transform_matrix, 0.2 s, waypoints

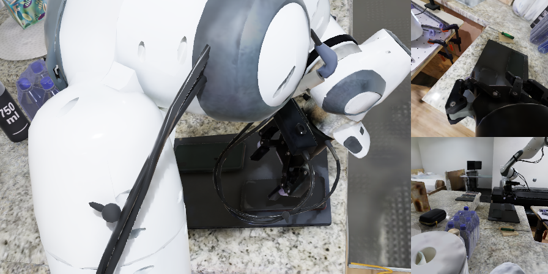R 421 -88 89, -13 72 -68, 93 32 17, 88. Camera -144 -184 789, 69 21 -69, 6 -97 -24
matrix: -0.341 0.932 -0.125 0.421 0.615 0.322 0.720 -0.088 0.711 0.168 -0.683 0.089; gripper: 0.088

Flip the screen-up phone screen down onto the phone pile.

matrix: -0.077 0.997 -0.003 0.427 0.525 0.043 0.850 -0.168 0.848 0.063 -0.526 0.073
